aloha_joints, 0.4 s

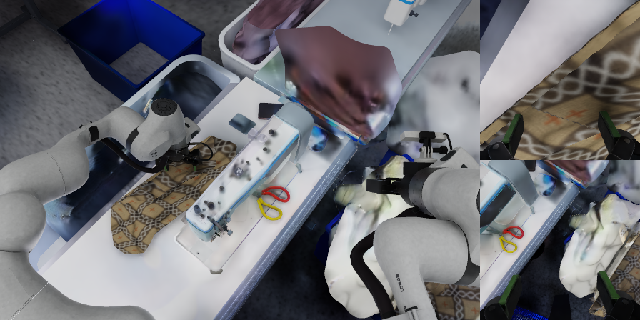R joints -4 -63 -8 -160 -2 127 -5, 351 -343 409, 51 1 -86, -3 -100 -2, 86. L joints -129 -63 113 -108 68 117 -44, 602 201 42, -2 1 -100, 1 -100 -1, 86. Camera -1 13 1161, 49 -1 -87, -3 -100 0
[-2.248, -1.094, 1.970, -1.886, 1.183, 2.041, -0.772, 1.00, -0.069, -1.108, -0.135, -2.799, -0.042, 2.222, -0.082, 1.00]

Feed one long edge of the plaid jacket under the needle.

[-2.276, -1.113, 1.994, -1.860, 1.206, 2.068, -0.809, 1.00, -0.069, -1.108, -0.135, -2.799, -0.042, 2.222, -0.082, 1.00]
